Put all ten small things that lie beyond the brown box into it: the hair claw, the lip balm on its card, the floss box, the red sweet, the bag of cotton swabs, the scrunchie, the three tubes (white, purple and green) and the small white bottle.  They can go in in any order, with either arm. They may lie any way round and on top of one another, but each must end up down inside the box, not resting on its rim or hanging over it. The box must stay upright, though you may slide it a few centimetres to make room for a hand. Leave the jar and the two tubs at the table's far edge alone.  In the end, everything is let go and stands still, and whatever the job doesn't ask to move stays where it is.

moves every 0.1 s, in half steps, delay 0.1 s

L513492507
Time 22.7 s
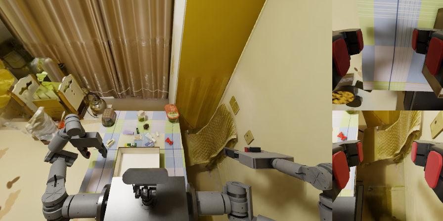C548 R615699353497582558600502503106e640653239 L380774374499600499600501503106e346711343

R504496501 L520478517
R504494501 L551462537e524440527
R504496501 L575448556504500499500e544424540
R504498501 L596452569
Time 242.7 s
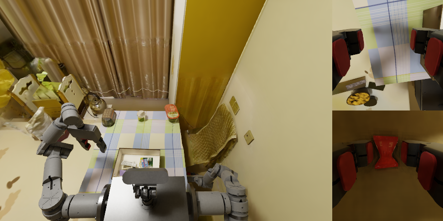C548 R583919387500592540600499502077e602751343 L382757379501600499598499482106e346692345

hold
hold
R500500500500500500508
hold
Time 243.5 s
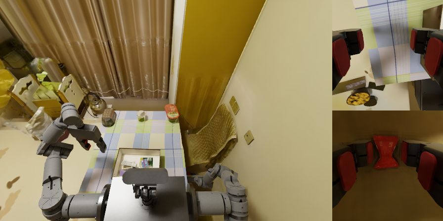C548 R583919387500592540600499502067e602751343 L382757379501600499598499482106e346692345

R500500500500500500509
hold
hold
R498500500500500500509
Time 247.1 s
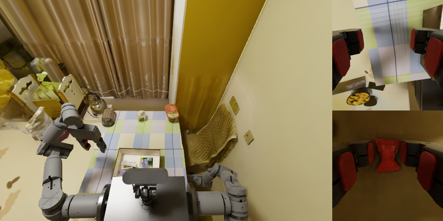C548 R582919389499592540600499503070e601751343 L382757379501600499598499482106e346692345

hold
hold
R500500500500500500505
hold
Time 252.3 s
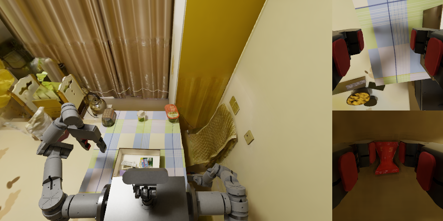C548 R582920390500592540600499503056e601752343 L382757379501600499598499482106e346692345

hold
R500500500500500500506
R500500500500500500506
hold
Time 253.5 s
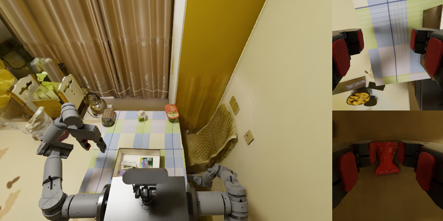C548 R582920390499592540600499503049e601752343 L382757379501600499598499482106e346692345

R500500500500500500509
R500500500500500500505
hold
R500500500500500500505
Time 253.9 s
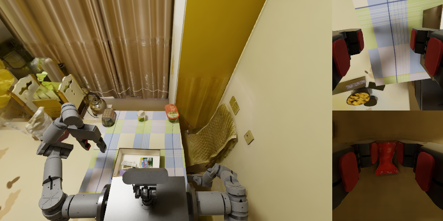C548 R582920390499592540600499503047e601752343 L382757379501600499598499482106e346692345

R500500500500500500509
hold
hold
R500500500500500500508
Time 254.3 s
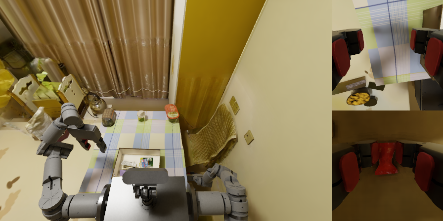C548 R582920390499592540600499503050e601752343 L382757379501600499598499482106e346692345

R500500500500500500505
hold
R500500500500500500505
R500500500500500500509
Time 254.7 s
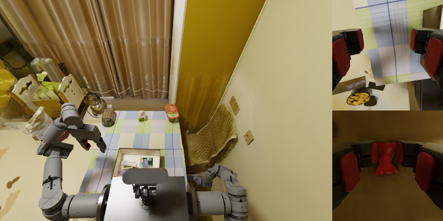C548 R582920390499592540600499503053e601752343 L382757379501600499598499482106e346692345

hold
hold
R500500500500500500508
R500500500500500500506
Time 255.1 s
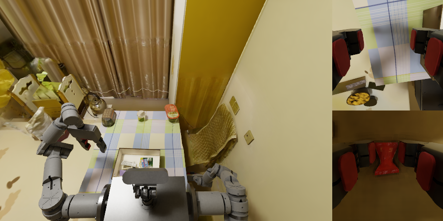C548 R582920390499592540600499503059e601752343 L382757379501600499598499482106e346692345

hold
R500500500500500500505
R500500500500500500509
hold
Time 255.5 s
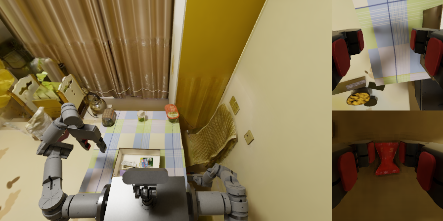C548 R582920390499592540600499503057e601752343 L382757379501600499598499482106e346692345

hold
R500500500500500500508
R500500500500500500506
hold
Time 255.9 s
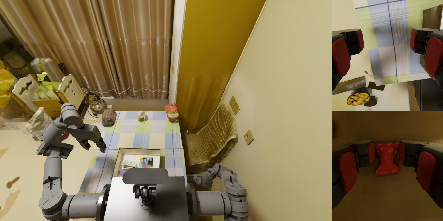C548 R582920390499592540600499503048e601752343 L382757379501600499598499482106e346692345

R500500500500500500505
R500500500500500500509
hold
hold
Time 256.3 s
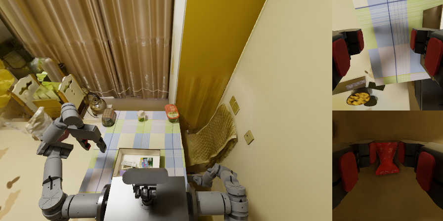C548 R582920390499592540600499503049e601752343 L382757379501600499598499482106e346692345

R500500500500500500508
R500500500500500500506
hold
hold
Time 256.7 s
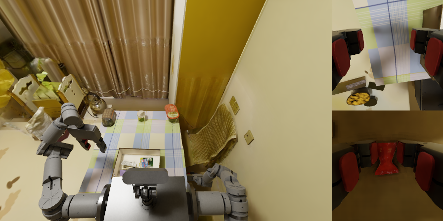C548 R582920390499592540600499503046e601752343 L382757379501600499598499482106e346692345

R500500500500500500509
hold
hold
R500500500500500500508
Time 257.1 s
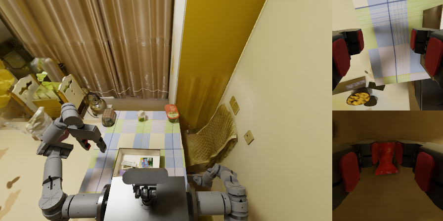C548 R582920390499592540600499503050e601752343 L382757379501600499598499482106e346692345

R500500500500500500506
hold
hold
R500500500500500500509
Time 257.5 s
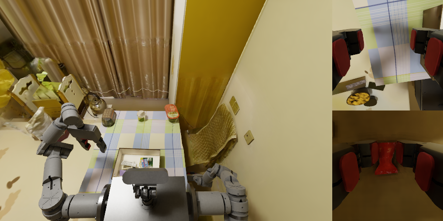C548 R582920390499592540600499503052e601752343 L382757379501600499598499482106e346692345

hold
hold
R500500500500500500508
R500500500500500500507
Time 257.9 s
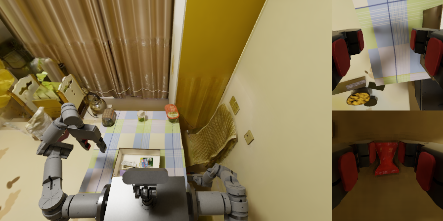C548 R582920390499592540600499503059e601752343 L382757379501600499598499482106e346692345

hold
hold
R500500500500500500509
hold
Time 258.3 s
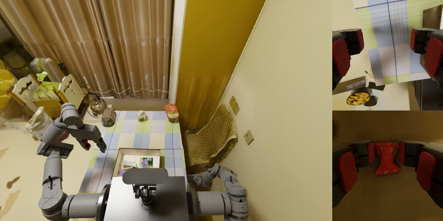C548 R582920390499592540600499503058e601752343 L382757379501600499598499482106e346692345

hold
R500500500500500500508
R500500498500500500506
hold
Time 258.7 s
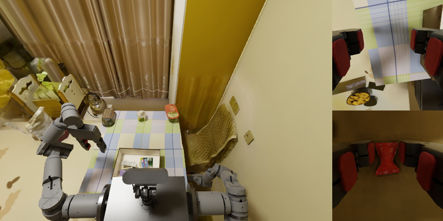C548 R582920390499592540600499503054e601752343 L382757379501600499598499482106e346692345

hold
R500500500500500500507
hold
hold
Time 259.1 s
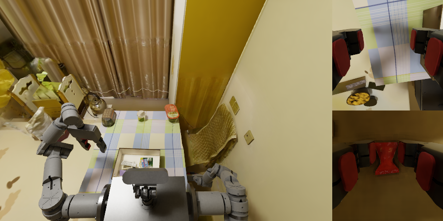C548 R582920389499592540600500503049e601752343 L382757379501600499598499482106e346692345

R500500502500500500508
R500500500500500500506
hold
R500500500500500500505
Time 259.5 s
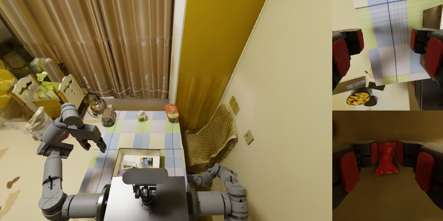C548 R582920389499592540600500503046e601752343 L382757379501600499598499482106e346692345

R500500500500500500509
hold
hold
R500500500500500500508
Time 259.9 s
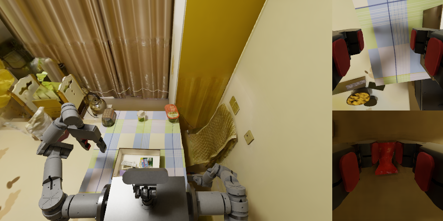C548 R582920389499592540600500503050e601752343 L382757379501600499598499482106e346692345

R500500500498500500506
hold
hold
hold
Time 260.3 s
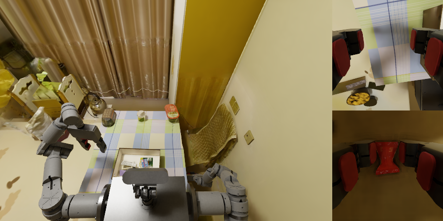C548 R582920389500592539600499503054e601751343 L382757379501600499598499482106e346692345

hold
hold
hold
hold
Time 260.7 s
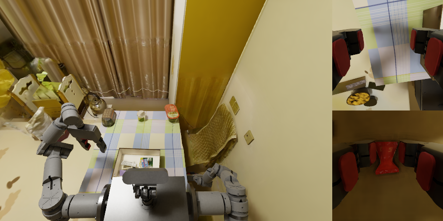C548 R582920389500592539600499503055e601751343 L382757379501600499598499482106e346692345

hold
hold
R500500500500500500505
hold
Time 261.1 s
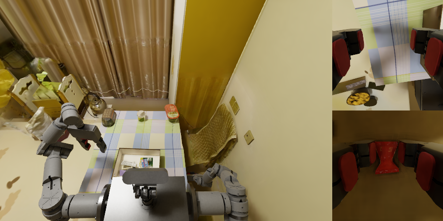C548 R582920389500592539600499503056e601751343 L382757379501600499598499482106e346692345

hold
hold
hold
R500500500500500500506
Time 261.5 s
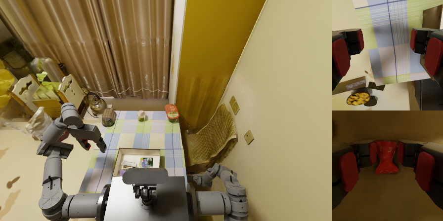C548 R582920389500592539600499503058e601751343 L382757379501600499598499482106e346692345

hold
hold
R500502500500500500506
R500500500500500500508
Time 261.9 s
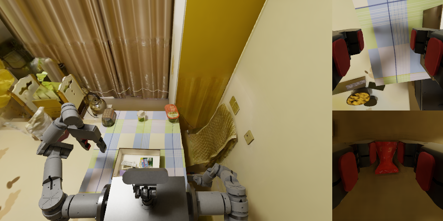C548 R582920389499592539600499503057e601751343 L382757379501600499598499482106e346692345

R497500505
hold
R490504506501500502509
R488504505
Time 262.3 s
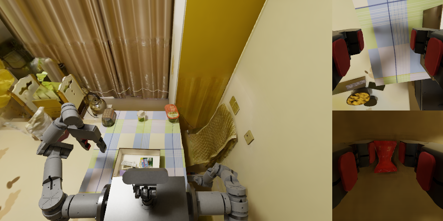C548 R583919389500592540600499503059e601751343 L382757379501600499598499482106e346692345

hold
R498500500500500500505
R500500502500500500508
hold
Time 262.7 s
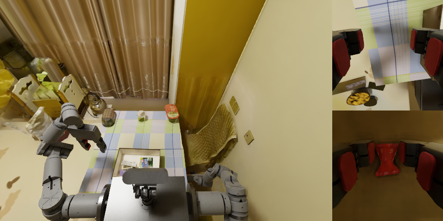C548 R583920390499592540600499503055e601751343 L382757379501600499598499482106e346692345

hold
R500500500500500500508
R498500500500500500506
hold
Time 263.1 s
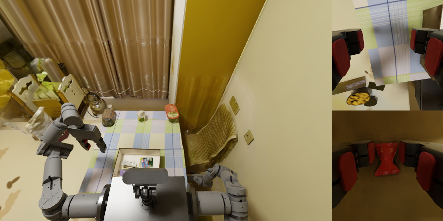C548 R583920390499592540600499503048e601751343 L382757379501600499598499482106e346692345

hold
R500500500500500500508
hold
hold
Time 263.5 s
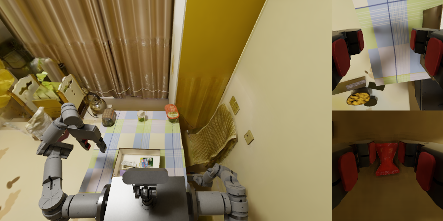C548 R582920390499592540600499503043e601751343 L382757379501600499598499482106e346692345

R500500500500500500508
R500500500500500500507
hold
hold
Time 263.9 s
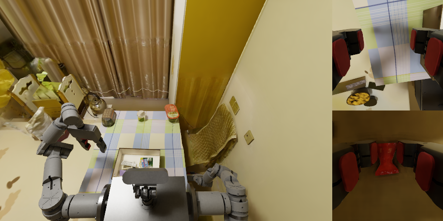C548 R582920390499592540600499503047e601751343 L382757379501600499598499482106e346692345

R502500500500500500508
hold
hold
R500500500500500500509
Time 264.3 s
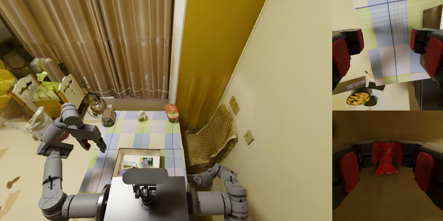C548 R582920390499592540600500503050e601751343 L382757379501600499598499482106e346692345

R498500500500500500507
hold
R500500500500500500505
R500500500500500500508
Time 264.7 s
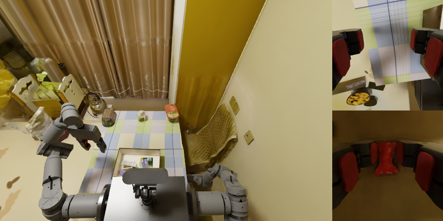C548 R582920390499592540600500503054e601751343 L382757379501600499598499482106e346692345

R499498496500500500511
R498498491500500500516
R498500491
R499500489500500500508
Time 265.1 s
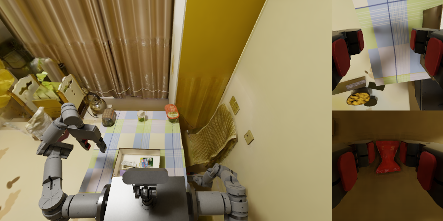C548 R582919388499592540600500503070e601751343 L382757379501600499598499482106e346692345

R497498495
R500500498
R500500500500500500507
hold
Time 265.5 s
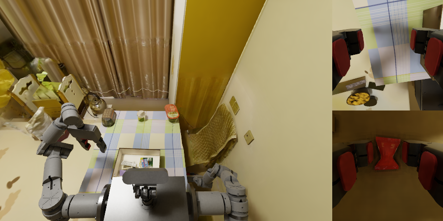C548 R581919387499592539600500503067e601751343 L382757379501600499598499482106e346692345

hold
R500500500500500500505
hold
hold
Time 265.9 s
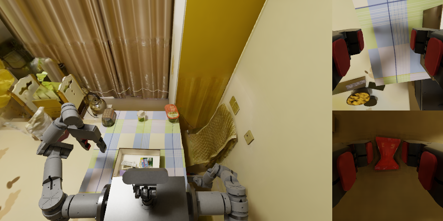C548 R581919387499592539600500503066e601751343 L382757379501600499598499482106e346692345

hold
R500500500500500500505
hold
hold
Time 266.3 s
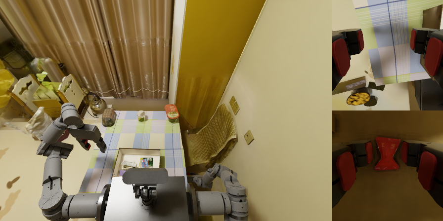C548 R581919387499592540600500503066e601751343 L382757379501600499598499482106e346692345

R500500500500500500505
R500500500500500500505
hold
hold
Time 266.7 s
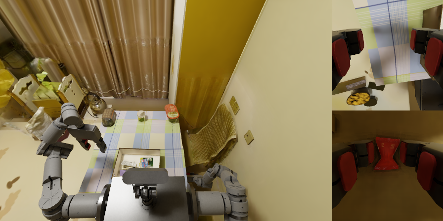C548 R581919387499592540600500503067e601751343 L382757379501600499598499482106e346692345

R500500500500500500506
hold
hold
R500500500500500500508
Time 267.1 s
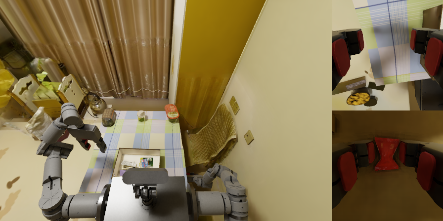C548 R581919387499592540600500503066e601751343 L382757379501600499598499482106e346692345

hold
hold
R500500500500500500510
hold
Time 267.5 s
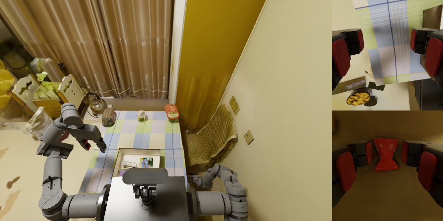C548 R581919387499592540600500503068e601751343 L382757379501600499598499482106e346692345

hold
R500500500500500500510
hold
hold
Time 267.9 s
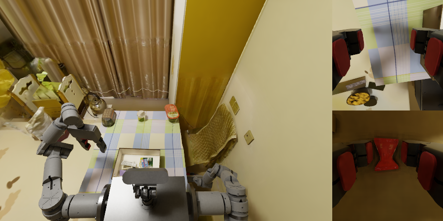C548 R581919387499592540600500503058e601751343 L382757379501600499598499482106e346692345

R502500500500500500511
hold
hold
R500500500500500500511
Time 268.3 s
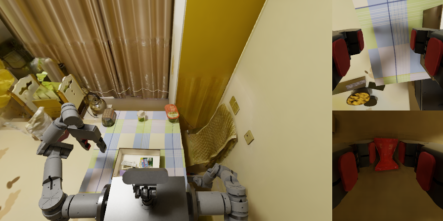C548 R581919387499592540600500503065e601751343 L382757379501600499598499482106e346692345

hold
hold
R500500500500500500509
hold
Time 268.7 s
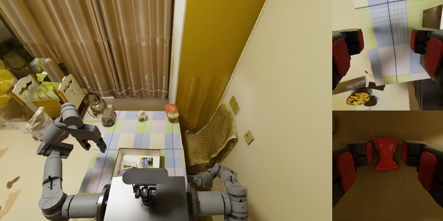C548 R581919387499592540600500503070e601751343 L382757379501600499598499482106e346692345

hold
R500500500500500500508
hold
hold
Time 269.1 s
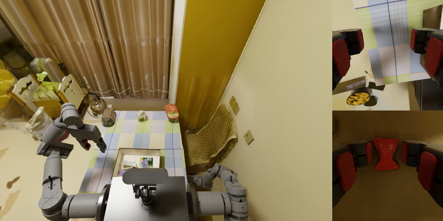C548 R581919387499592540600500503064e601751343 L382757379501600499598499482106e346692345

R500500500500500500508
hold
hold
R500500500500500500508
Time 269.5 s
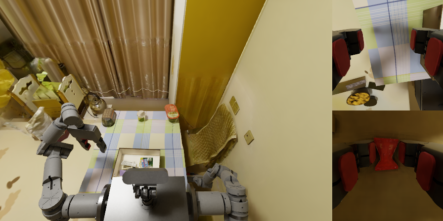C548 R581919387499592540600500503064e601751343 L382757379501600499598499482106e346692345

R500500500500500500505
hold
R500500498500500500507
hold
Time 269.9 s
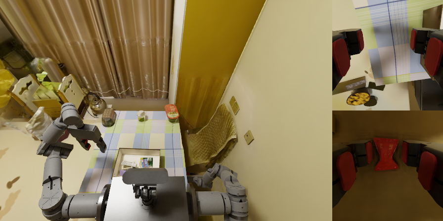C548 R581919387499592540600500503072e601751343 L382757379501600499598499482106e346692345

hold
R500502500500500500492
R500502500500500500492
R499502496500500500492
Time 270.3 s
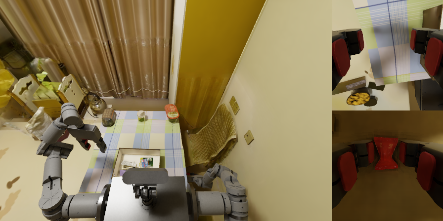C548 R582920387499592540600500503059e601752343 L382757379501600499598499482106e346692345

R500502498500500500492
R500502500500500500492
R500502500500500500492
R500502498500500500492
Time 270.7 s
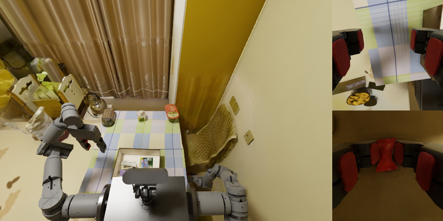C548 R582920387499592540600500503035e601752342 L382757379501600499598499482106e346692345

R499502498500500500492
R500502500500500500496
R500500500500500500492
R500500500500500500496
